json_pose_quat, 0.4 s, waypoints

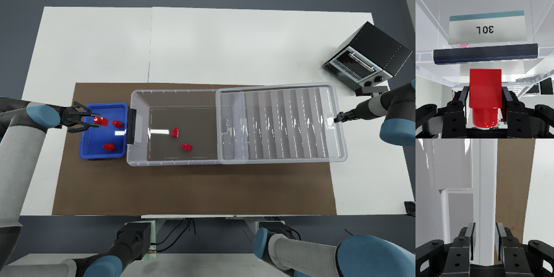R 633 -623 241, 0 -7 -100, 3 -100 7, 20. L 618 483 247, -4 -89 -45, 100 -6 3, 29. Camera 434 7 863, 17 -2 -99, 0 -100 2
{"right": {"position": [0.633, -0.623, 0.241], "rotation": [0.035, 0.999, 0.016, -0.001], "gripper": 0.020}, "left": {"position": [0.618, 0.483, 0.247], "rotation": [0.370, 0.623, 0.579, -0.374], "gripper": 0.029}}

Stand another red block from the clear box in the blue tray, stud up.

{"right": {"rotation": [0.036, 0.999, 0.016, -0.001], "gripper": 0.000}, "left": {"position": [0.628, 0.595, 0.074], "rotation": [0.406, 0.569, 0.602, -0.385], "gripper": 0.000}}
